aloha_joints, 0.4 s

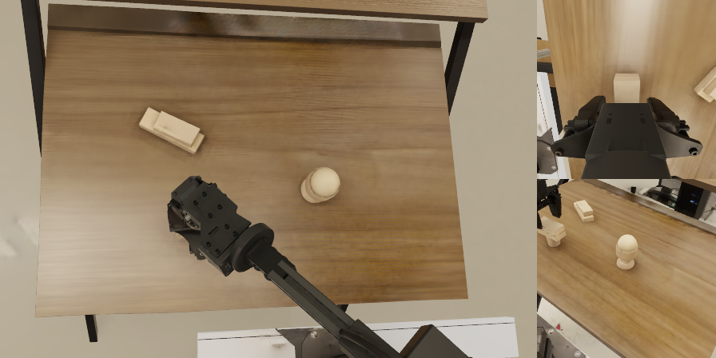R joints 42 10 19 1 61 -52, 236 200 73, -1 -1 -100, 100 5 -1, 45. Camera 157 245 777, 18 -20 -96, -7 -98 19
[0.735, 0.181, 0.333, 0.018, 1.059, -0.916, 0.91]

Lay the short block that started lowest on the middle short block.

[0.674, 0.269, 0.142, 0.018, 1.147, -0.844, 0.93]
